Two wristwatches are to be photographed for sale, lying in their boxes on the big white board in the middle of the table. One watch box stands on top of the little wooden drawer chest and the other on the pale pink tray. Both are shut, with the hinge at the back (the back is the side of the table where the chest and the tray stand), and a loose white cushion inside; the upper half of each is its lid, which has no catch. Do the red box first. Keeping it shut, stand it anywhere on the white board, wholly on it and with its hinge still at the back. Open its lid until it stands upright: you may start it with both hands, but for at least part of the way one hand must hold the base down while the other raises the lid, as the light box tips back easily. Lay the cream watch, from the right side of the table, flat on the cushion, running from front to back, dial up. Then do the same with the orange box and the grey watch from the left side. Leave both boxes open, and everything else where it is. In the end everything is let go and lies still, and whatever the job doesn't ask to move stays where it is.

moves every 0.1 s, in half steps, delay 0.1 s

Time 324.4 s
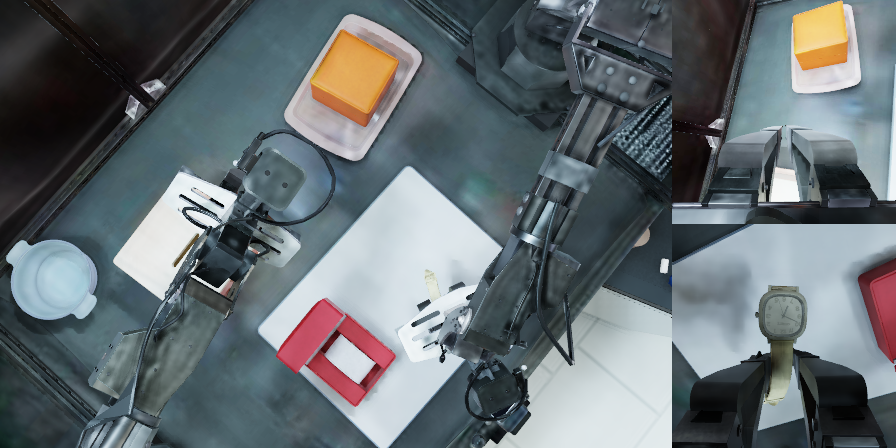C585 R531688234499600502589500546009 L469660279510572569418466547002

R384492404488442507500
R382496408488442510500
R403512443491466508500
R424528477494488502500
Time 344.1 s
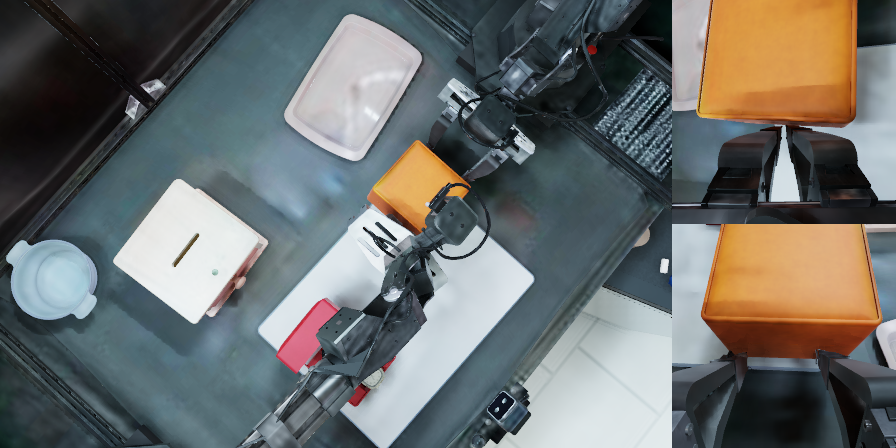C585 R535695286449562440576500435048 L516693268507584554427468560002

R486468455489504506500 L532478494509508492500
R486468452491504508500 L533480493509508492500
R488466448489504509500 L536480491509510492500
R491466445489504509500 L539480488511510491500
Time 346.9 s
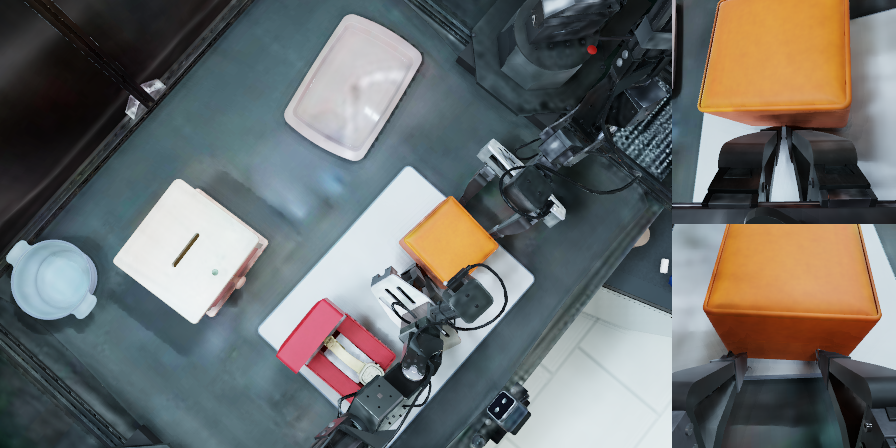C585 R549704267443561445571502429048 L528705251523573564430467563002

R487474472489502506500 L521486493505508496500
R489476471489502506500 L521486493503508497500
R487476472489502506500 L521486493503508497500
R489476471490502503500 L521486493502508496500
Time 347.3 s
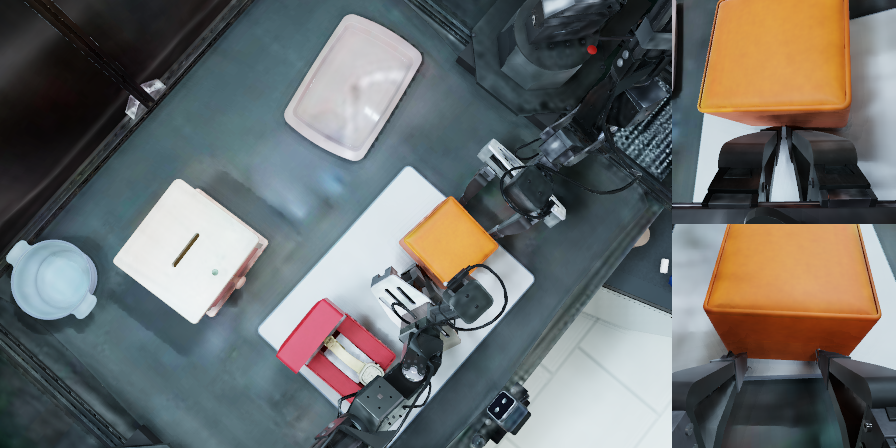C585 R549704267443561445571502429048 L528705251523573564430467564002

R487476472490502503500 L519488495502508496500
R487476472490502503500 L521488493502508496500
R488476466490502503500 L519488489503508497500
R487476459490502503500 L519488482503508497500
R487476459490502503500 L520488483503508497500
R487478459490502503500 L518490485503506497500
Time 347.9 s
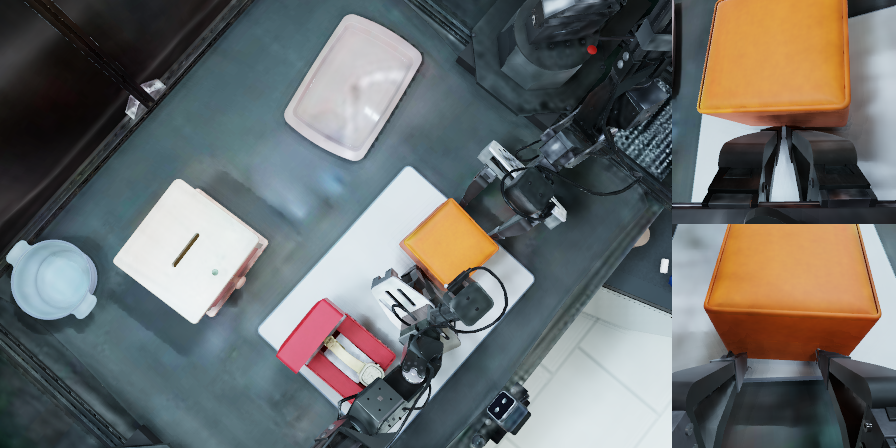C585 R549704266443561445571502429048 L529705250524573564431467564001

R487480459491504505500 L518490485503506497500
R485482460488504505500 L520494486503506497500
R500500500500500500500 L500500500500500500505
R500500500 L500500500500500500505
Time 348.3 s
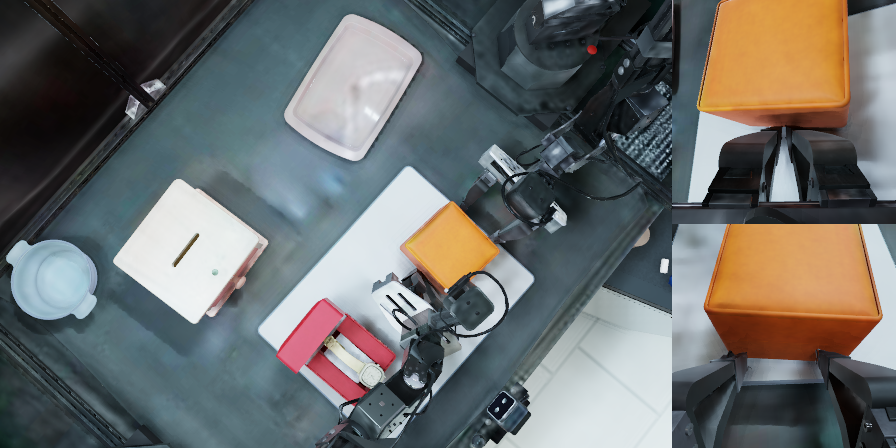C585 R549705265443561445571503429048 L529705249524573564430467564001

L499500498500500500505
hold
R499498496
R510492500498502501491 L497492490503502503500
R520486502496502501491 L495488478507504505500
R525476492491502502480 L501482473509506508500
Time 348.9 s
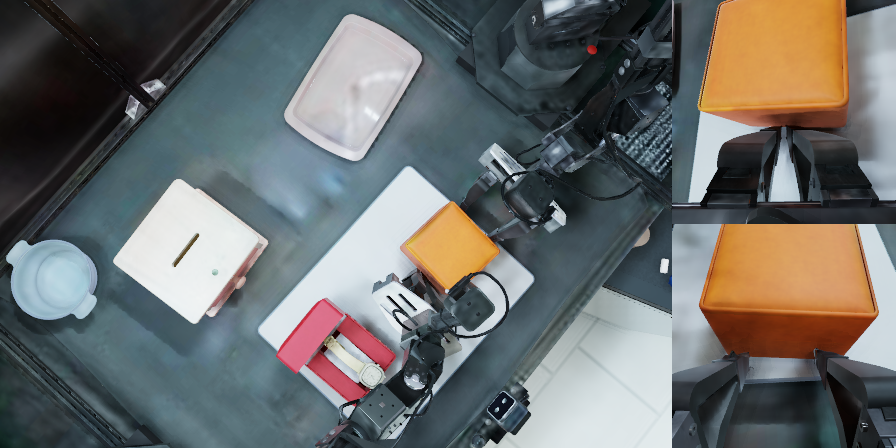C585 R549705266442561446570503428045 L529705249524573564430467564002

R524468482491504502484 L507480471510508512500
R520466481493506504476 L511480473510510512500
R521462472490506503484 L511478475513510513500
R519464469488504502480 L514478483512508511500
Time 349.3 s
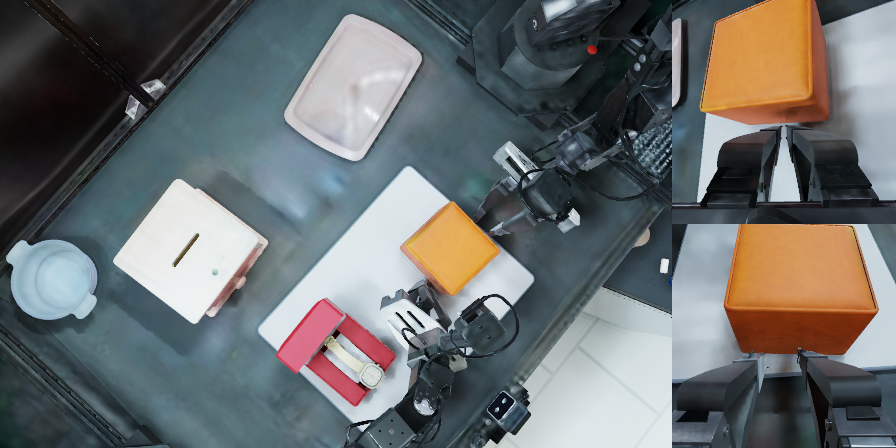C585 R553701266439559447568503426016 L531701244523570568435459564002

R516468469488504502488 L514478486512508511500
R506476469490502500500 L514486498508504506500
R499482470493500501500 L515492508504502505500
R493488472 L514500514
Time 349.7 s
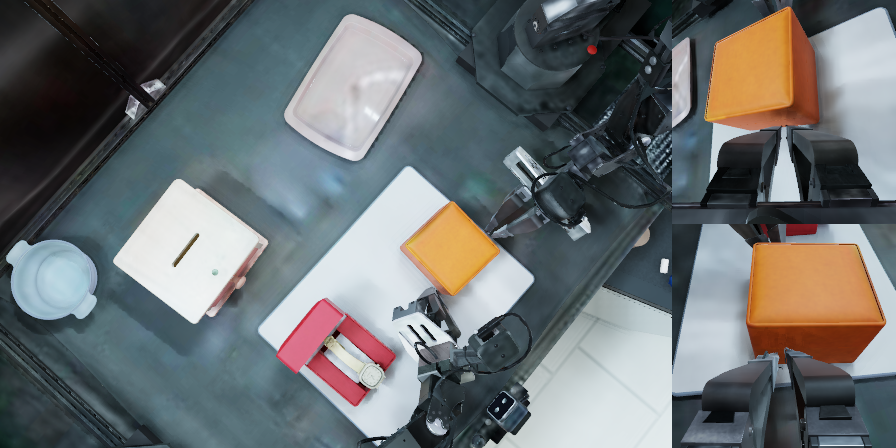C585 R554698263437556446566501425000 L534697242523567570440453564002

R488490473 L511508514
R492492478 L502512512
R493492479 L502512512
R492486481 L500504510497500500500
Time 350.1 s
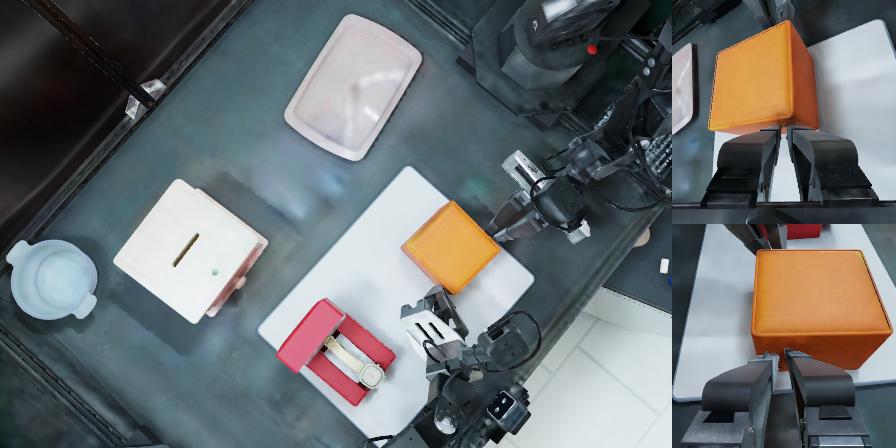C585 R554697262438556445567501425000 L536696243523567571440453564002

R492478481 L500494510495502497500
R490470482 L500484510488502489500
R490462482493502498500 L499474514483500483500
R487452485492504499500 L496462517478500477500
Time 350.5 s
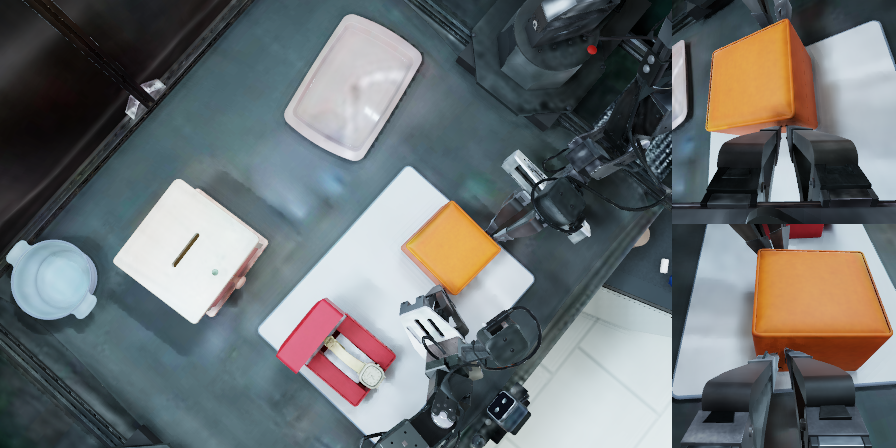C585 R554697262439557446568503427000 L536696243525570567439458567002

R484448487492504499500 L491456518473500470500
R481444490490506500500 L488448523469498466500
R479442494490506500500 L485446526467496463500
R476444496492506499500 L485450526465496461500
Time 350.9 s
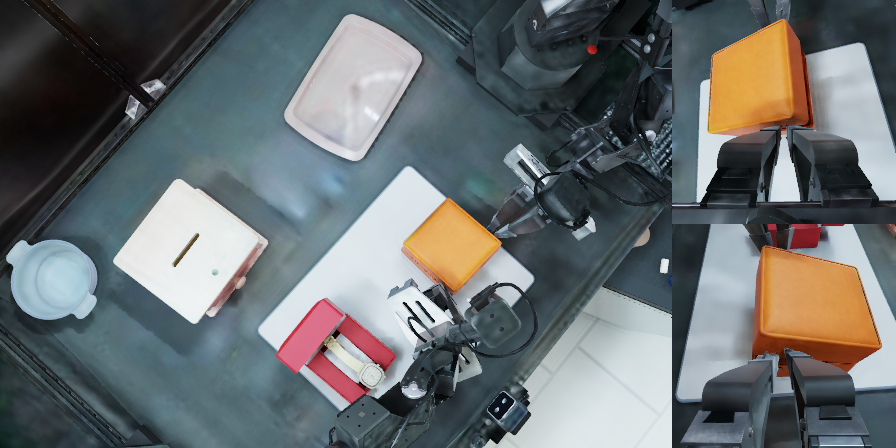C585 R553692262439557445568503427000 L535691243534576555436477573002

R476448499492506499500 L485454528467494460500
R477452501492504499500 L486460530468492462500
R476456502493504501500 L486464530469492463500
R477466501493504501500 L487470529477492469500
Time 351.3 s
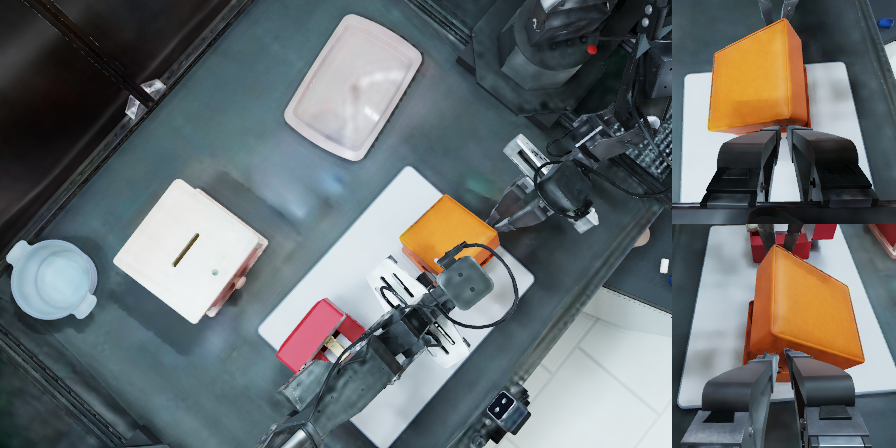C585 R551685264439557445568501426000 L533685246551578536434509575003

R477474501494504502500 L492474525484492477500
R480480498495504504500 L495480519494494487500
R483484496 L498484517499496493500
R494486505 L491484508507496499500
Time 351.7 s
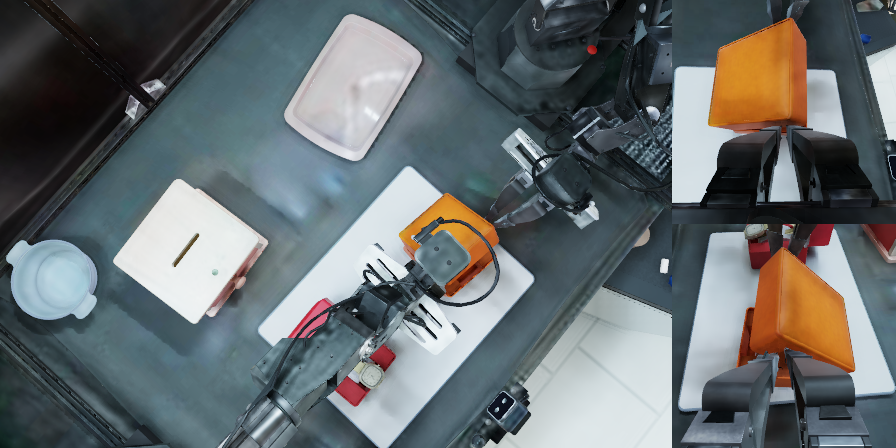C585 R550683265439557445568500426000 L531683247557577529434523572003

R506486513 L482484500514498504500
R516490516 L480490491518498509500
R527498514 L482504478517500514500
R524506504 L497516474517504517500
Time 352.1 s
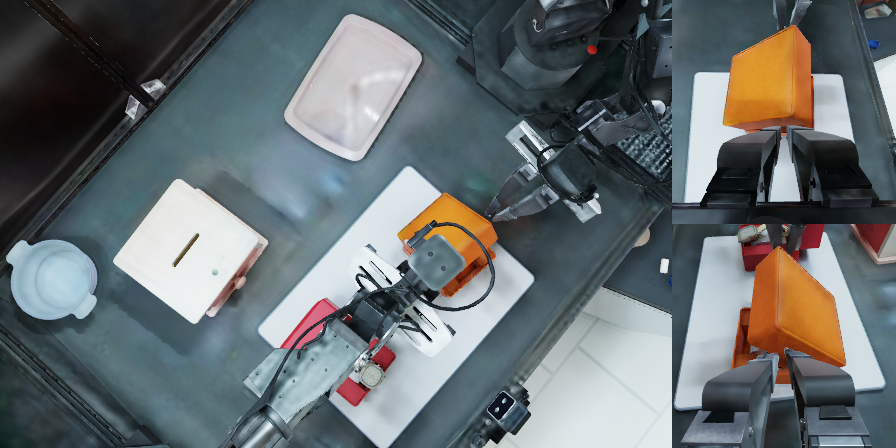C585 R551682268437555446566501425000 L528680247555576536431516571003

R516512497496500501500 L505522478517504517500
R511516491 L509524482518504519500
R510518487 L512526483518504519500
R511518485498496504500 L509532482518504519500
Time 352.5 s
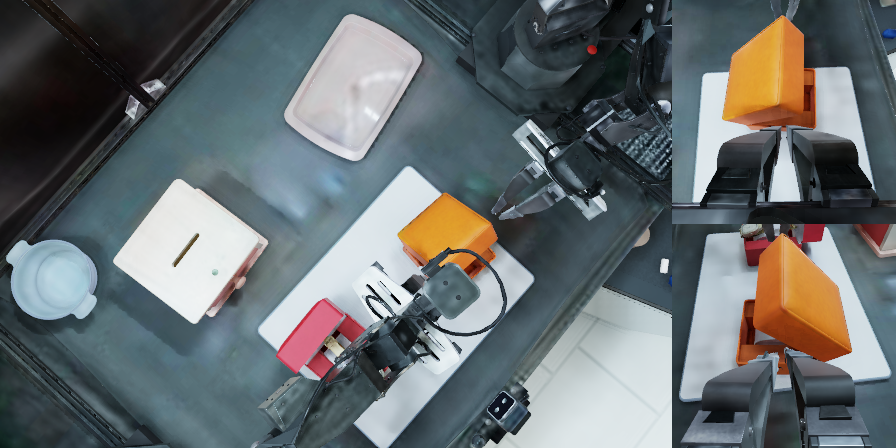C585 R553684268437555445565499424000 L529681245548576544431502572003

R513520484498496504500 L509540482518504522500
R513522484498496504500 L510544481519504526500
R513524484497498505500 L512544480520504527500
R514528483497498505500 L516544479524504529500
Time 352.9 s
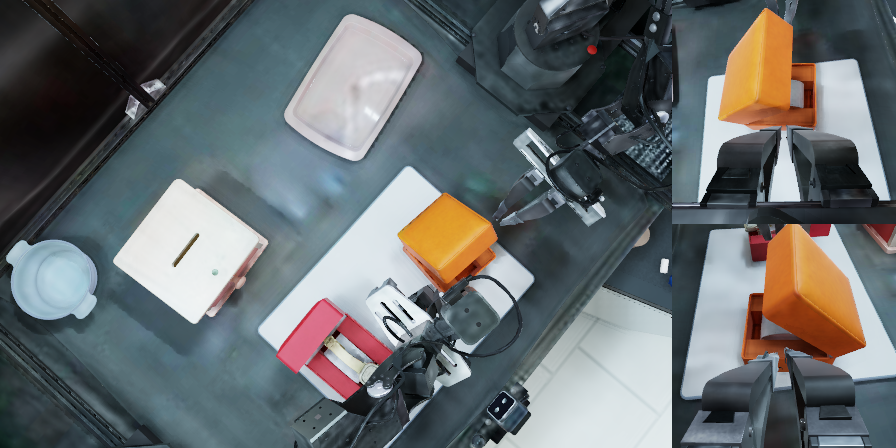C585 R554688267436553444565499424000 L531684242540575553431487571003

R517530480497496505500 L522542479528504531500
R514520483 L515532487519504523500
R510504487 L506520495511504514500
R507498489 L498514504505500506500
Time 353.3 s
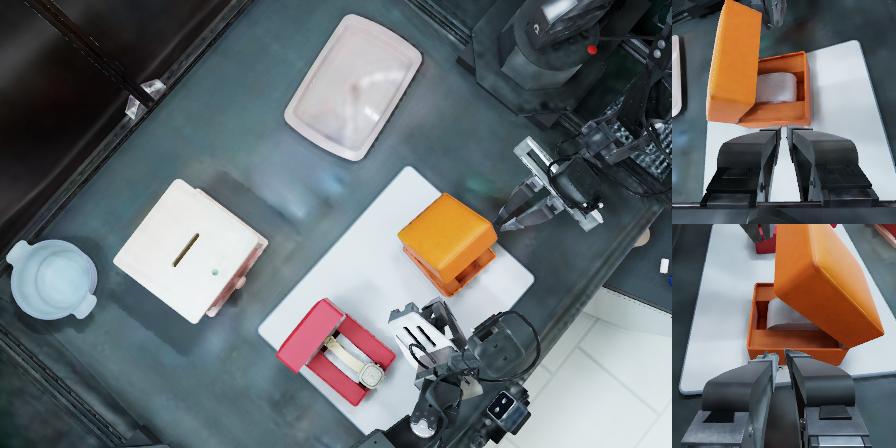C585 R556693265435551444566500425000 L534689238532572562436469570003

R505496491 L494514505
R505496491 L495516504
R505496491 L497514503
R504496492 L497512500
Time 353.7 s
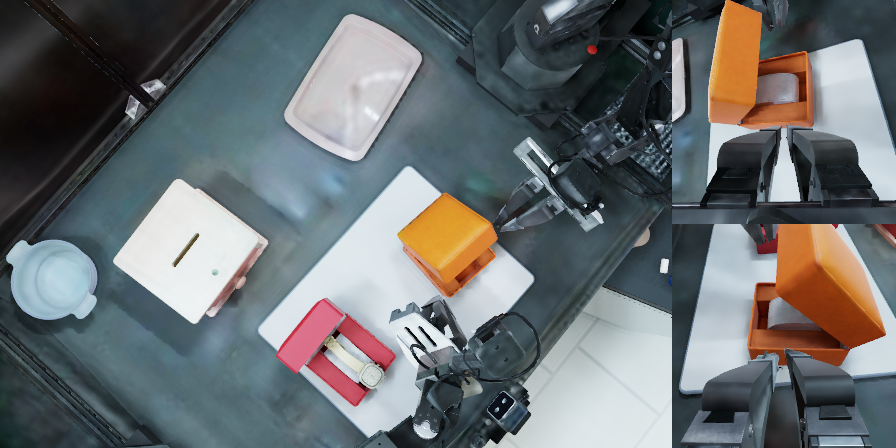C585 R556693265435551443566501425000 L534689239531571563436467569003

R504496492 L500506500
R503496495 L500502500
hold
hold
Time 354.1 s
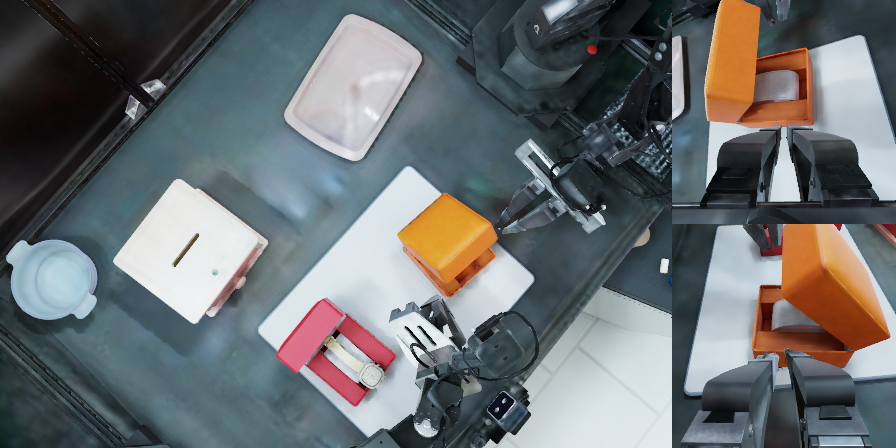C585 R557692264436550442567500425000 L534690239530572563436466569003

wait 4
R499500496500502500500 L508510509498502501500
R499502493501504502500 L514518523
R498504488 L521530535500504500500
R496504485503506500500 L520536546
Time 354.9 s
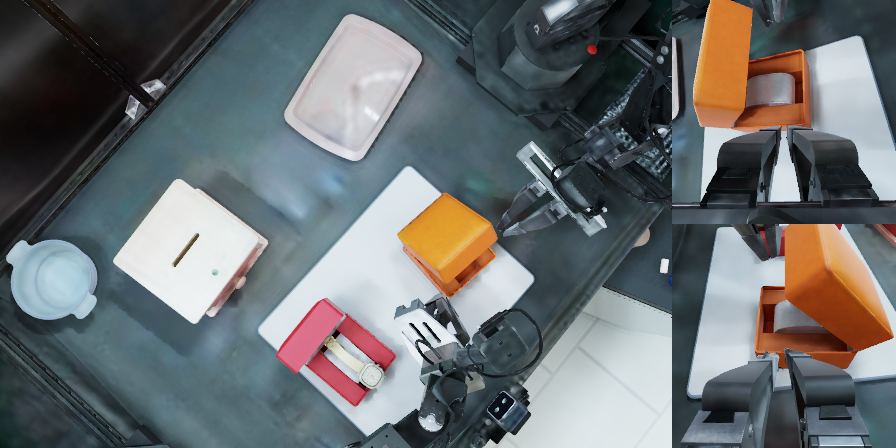C585 R557692263435550443566500425000 L536692240530572562437466570003

R491504486 L511536535
R488502489 L504530523
R485502492 L499524511
R485502492 L498526507
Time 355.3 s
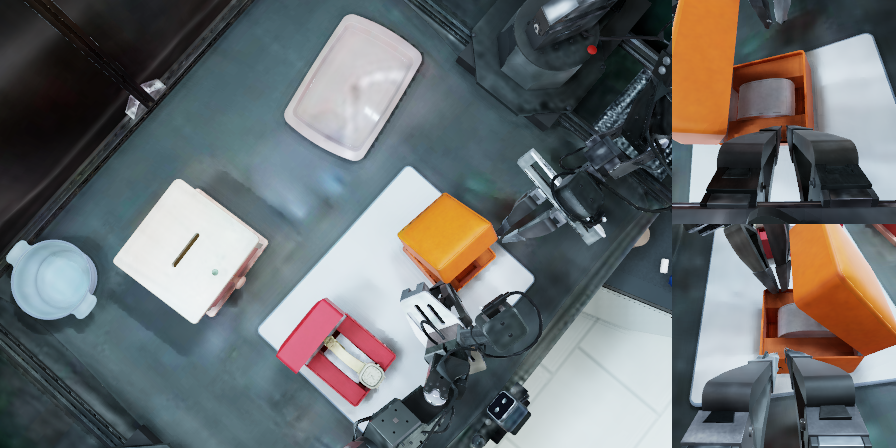C585 R556693261434551445564500423000 L539698245531572562438466571003

R480502485 L494520505
R473502480 L490518503
R466494487 L486516502
R465484492 L484516500
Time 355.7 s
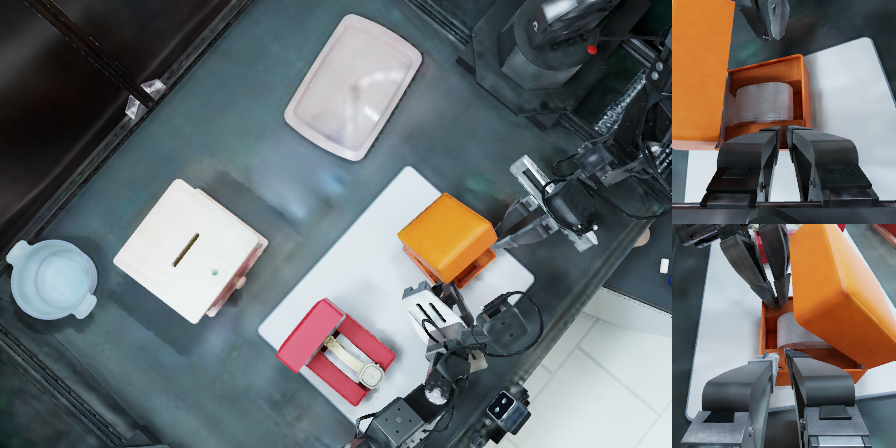C585 R553693259434551445564500423000 L540699245533571563438466570003

R464470509 L483516498
R465458524 L483514498
R465458537 L483514498
R462460545 L483516498
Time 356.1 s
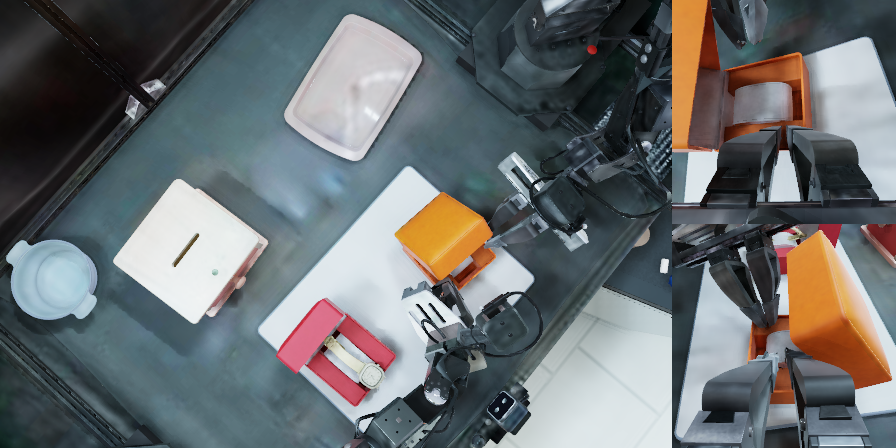C585 R548687259434551445564500424000 L540699245533571563438466570003

R460470549 L485514497
R457476551 L486514499
R461488548 L486512499
R468494542 L484512500
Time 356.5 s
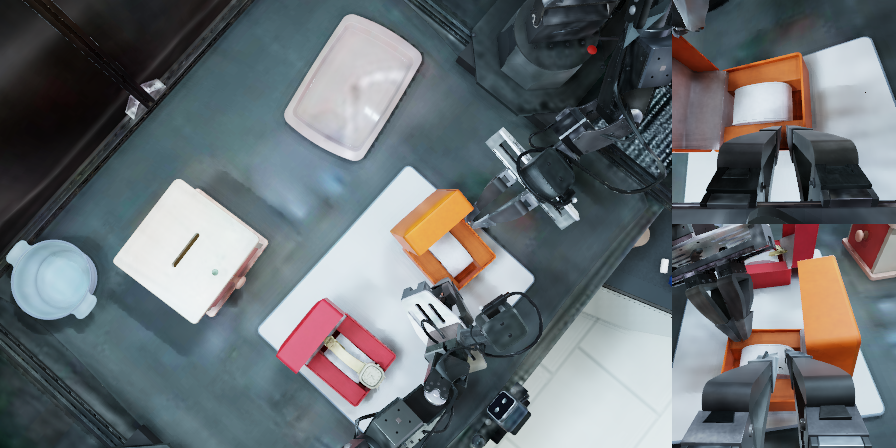C585 R542681266434551444564500423000 L540699245533570563438466571003

R480502527 L486514499
R491506518 L486514499
R495508512 L486512499
R493508511 L486514499
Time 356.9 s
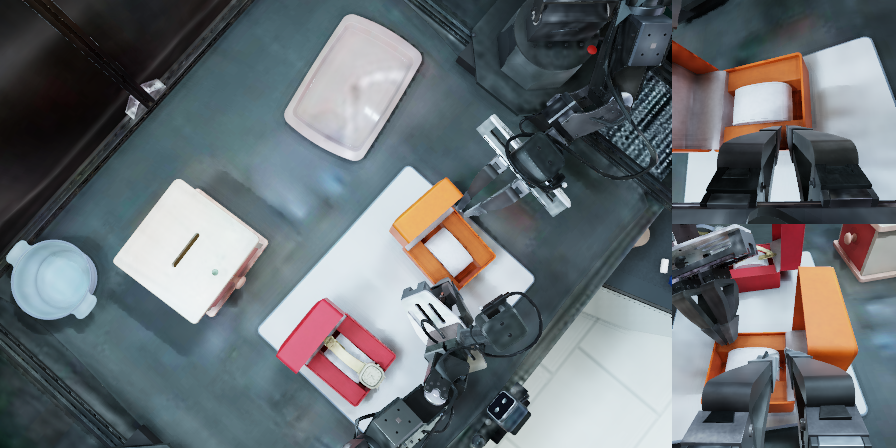C585 R539679269434551444564499423000 L540699245533570563438466571003

R495510509 L486512499
R493510511 L486512499
R495508509 L486514499
R494508508 L486512499
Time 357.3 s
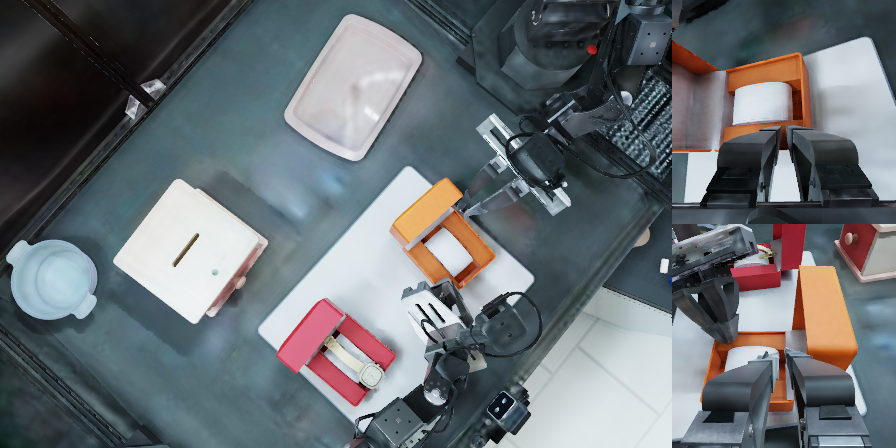C585 R539680269435551444565499424000 L540699245533570563438466571003

R495504507 L487514497
R497504505 L486512499
R498502501 L486512499
R500502500 L486512499
